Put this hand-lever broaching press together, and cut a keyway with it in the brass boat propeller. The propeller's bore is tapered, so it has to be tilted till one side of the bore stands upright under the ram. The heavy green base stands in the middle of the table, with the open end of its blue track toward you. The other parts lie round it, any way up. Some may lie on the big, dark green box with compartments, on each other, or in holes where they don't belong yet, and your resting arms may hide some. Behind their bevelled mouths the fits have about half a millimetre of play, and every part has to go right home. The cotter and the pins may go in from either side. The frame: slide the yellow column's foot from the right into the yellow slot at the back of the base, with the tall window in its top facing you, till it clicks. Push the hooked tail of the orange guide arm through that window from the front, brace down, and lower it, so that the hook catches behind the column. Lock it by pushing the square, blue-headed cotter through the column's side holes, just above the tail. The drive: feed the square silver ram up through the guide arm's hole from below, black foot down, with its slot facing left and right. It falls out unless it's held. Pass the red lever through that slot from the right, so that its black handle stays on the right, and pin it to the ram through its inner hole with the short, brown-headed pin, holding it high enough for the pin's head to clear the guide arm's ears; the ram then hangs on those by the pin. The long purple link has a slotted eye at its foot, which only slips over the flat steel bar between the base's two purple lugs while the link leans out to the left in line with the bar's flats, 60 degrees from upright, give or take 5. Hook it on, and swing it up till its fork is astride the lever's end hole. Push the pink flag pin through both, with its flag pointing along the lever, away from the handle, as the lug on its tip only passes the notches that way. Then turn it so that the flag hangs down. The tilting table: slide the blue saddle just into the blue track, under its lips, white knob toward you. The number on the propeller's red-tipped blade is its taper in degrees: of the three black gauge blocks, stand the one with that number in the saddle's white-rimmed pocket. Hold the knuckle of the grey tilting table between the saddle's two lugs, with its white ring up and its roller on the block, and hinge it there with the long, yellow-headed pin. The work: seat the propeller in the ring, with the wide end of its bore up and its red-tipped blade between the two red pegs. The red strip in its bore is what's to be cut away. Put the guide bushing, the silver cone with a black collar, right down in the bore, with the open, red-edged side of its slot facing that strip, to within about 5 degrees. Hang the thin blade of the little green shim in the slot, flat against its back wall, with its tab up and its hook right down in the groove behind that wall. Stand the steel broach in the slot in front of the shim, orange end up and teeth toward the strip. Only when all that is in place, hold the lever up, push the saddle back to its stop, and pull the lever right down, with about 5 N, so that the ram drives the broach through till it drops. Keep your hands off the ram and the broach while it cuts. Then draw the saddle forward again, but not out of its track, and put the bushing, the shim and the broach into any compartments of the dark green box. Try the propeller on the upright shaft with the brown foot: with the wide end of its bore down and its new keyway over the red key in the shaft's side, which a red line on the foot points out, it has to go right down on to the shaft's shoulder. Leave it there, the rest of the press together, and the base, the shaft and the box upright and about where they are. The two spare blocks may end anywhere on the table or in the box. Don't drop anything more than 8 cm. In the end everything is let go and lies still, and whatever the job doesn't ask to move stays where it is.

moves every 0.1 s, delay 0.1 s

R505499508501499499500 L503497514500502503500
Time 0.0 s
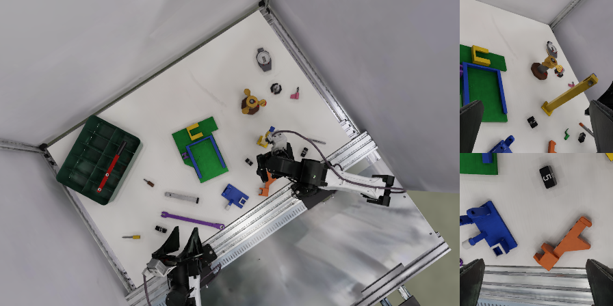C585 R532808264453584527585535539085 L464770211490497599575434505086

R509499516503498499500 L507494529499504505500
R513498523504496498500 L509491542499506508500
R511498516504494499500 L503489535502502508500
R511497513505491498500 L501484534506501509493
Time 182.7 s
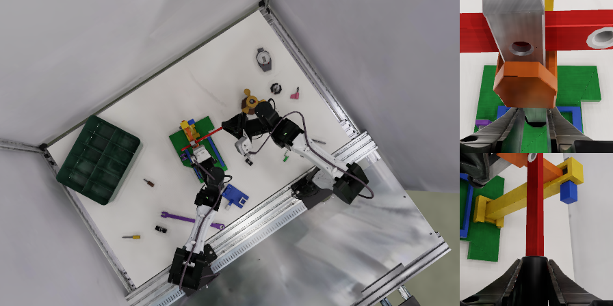C585 R491795293408536483462433564020 L468820283455527585588497547016

R493493495499497501490
R492494503499491501490
R490493506500487501490
R493493500501493501490
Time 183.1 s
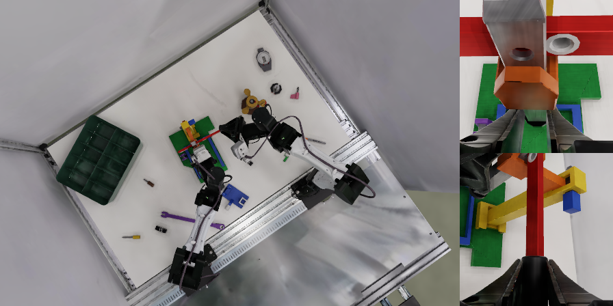C585 R489795291408536483462434565020 L468820283456527585588497547016

R496493493501500501490
R498494490501503500490
R498495488500507500490
R498496488500509500490
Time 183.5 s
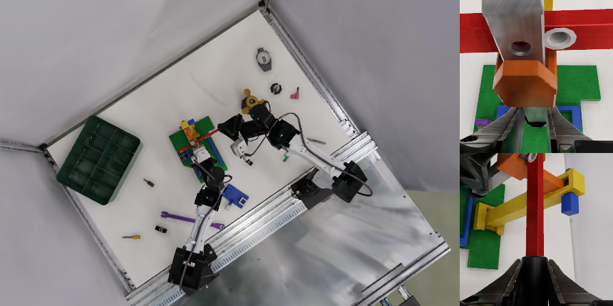C585 R488795291409537482461434564020 L468820283455527585588497547016

R500496490500509501490
R501495496500505501490
R499495501500500501490 L500498500
R497495504499497500490 L500497500
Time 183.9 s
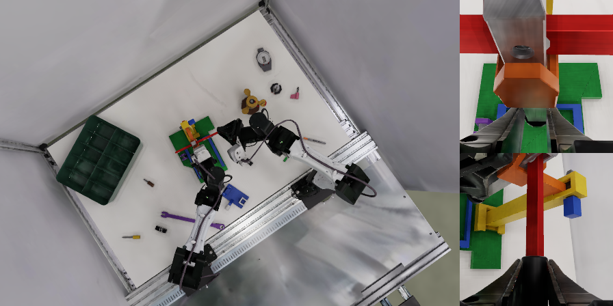C585 R487795289408537488465433565020 L468820283456528585588498547016

R497495504499496500490 L500497500
R497494504500497500490 L500497501
R498494503 L500497501
R499494502 L500497501
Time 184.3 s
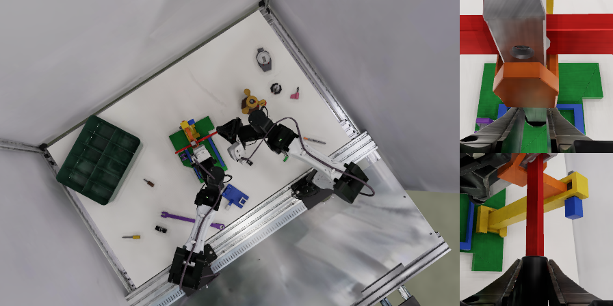C585 R487796289408537485463434566020 L468820283455528585588498547016

R499493502 L500497501
R499493502 L500497501
R499494502 L500497501
R499494502 L500497501
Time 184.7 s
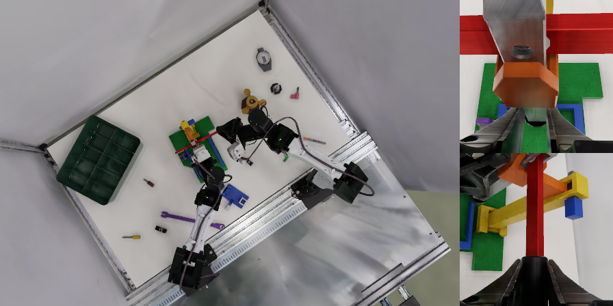C585 R487795290409538485462435566020 L468820283455528585588498547016

R499495502 L501498501
R499495502 L500498500
R499496501
R499496501
